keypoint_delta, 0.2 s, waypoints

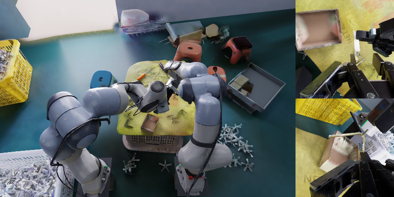R 69 1072 578, -54 28 -80, -71 -66 25, 2. L 87 1014 550, 12 98 19, 46 -22 86, 36. Camera 1188, 0 85 52, 100 0 0

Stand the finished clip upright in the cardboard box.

R500500500497497501503503499 L493523498505497503512498510
